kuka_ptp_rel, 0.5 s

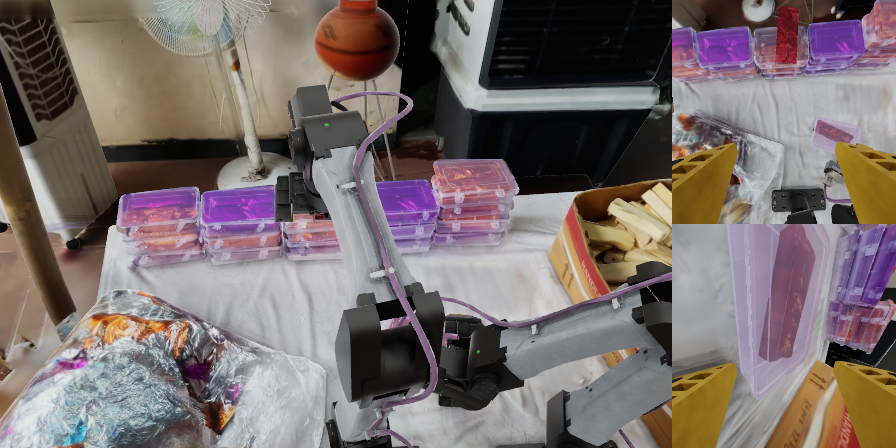R joints 70 73 27 -33 50 -16, 181 -24 57, 76 -14 -64, 63 -8 77, 93. L joints 12 76 94 -80 7 12, 279 201 310, 48 -1 -87, -2 -100 0, 93. Camera -354 219 855, 74 -4 -67, -5 -100 0

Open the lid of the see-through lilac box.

R: PTP_REL {A1 -10.59, A2 -14.22, A3 -10.83, A4 14.67, A5 -4.91, A6 -23.38}
